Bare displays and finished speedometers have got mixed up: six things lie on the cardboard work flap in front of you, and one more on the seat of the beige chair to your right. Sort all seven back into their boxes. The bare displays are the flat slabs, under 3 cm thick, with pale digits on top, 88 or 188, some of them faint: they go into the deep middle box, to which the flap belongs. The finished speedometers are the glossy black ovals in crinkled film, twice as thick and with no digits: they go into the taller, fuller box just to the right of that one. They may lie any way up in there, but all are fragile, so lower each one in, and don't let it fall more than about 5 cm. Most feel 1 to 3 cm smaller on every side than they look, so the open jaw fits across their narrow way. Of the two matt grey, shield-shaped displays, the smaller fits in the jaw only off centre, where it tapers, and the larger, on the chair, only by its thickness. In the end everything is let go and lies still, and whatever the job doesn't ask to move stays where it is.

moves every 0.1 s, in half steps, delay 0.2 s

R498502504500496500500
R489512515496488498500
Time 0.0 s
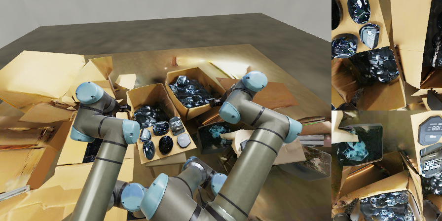C548 R575638386496589545400499493088 L433634374496588548400500491087

R475526534492474495500
R458540553489458491500
R439554568487446489500
R414570578485434485500
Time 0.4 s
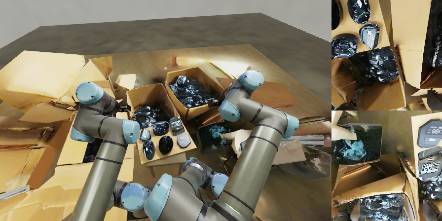C548 R572641389493590542402501482088 L433634374496588548400500491087

R390588582483426483500
R364604582483418481500
R340620573483414481500
R317634559483412479500
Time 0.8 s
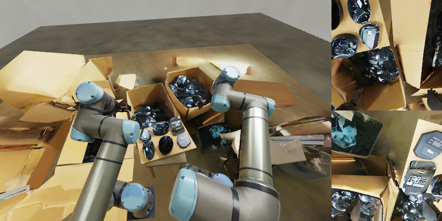C548 R556654403487595529417505444088 L433634374496588548400500491087

R303642538485412479500
R296648515487412479500
R300646491489416481500
R311640474489422481500
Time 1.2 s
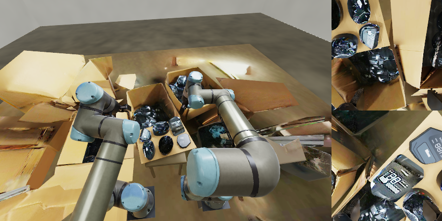C548 R523679412488599512460506409088 L433634374496588548400500491087

R332626460491432483500
R363608456493444485500
R399584459497458490500
R438552473498474494500
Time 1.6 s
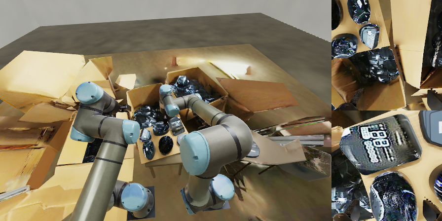C548 R490703407496600501507501400088 L433634374496588548400500491087

R473522488500488498500
R494506498
hold
hold
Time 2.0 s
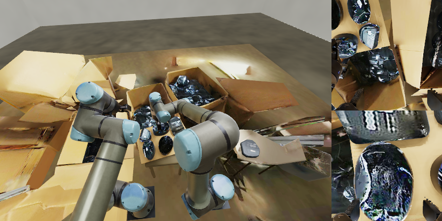C548 R480712402500600500522500403088 L433634374496588548400500491087

hold
R506506502
R514514505
R520520507
R521522510500498498500
R520520507
R518520507
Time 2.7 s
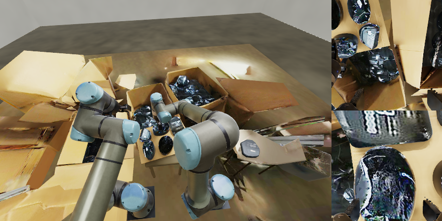C548 R482714403500600500522500403088 L433634374496588548400500491087

R510514503
R506512502
R502508500
R502510500
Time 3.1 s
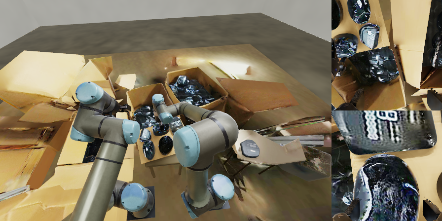C548 R484717405500600500523500403088 L433634374496588548400500491087

R500508500
R500510500
R500508500
R500508500
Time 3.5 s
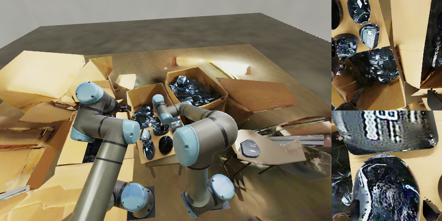C548 R484719405500600500523500403088 L433634374496588548400500491087

R500508500
R500510500
R500510500
R500510500
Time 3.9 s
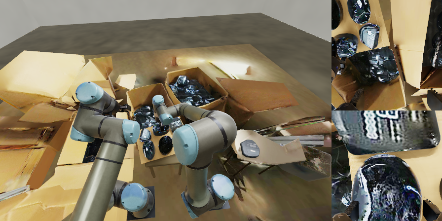C548 R484720405500600500523500403088 L433634374496588548400500491087

R500514500
R500518500
R500522500
R500522500
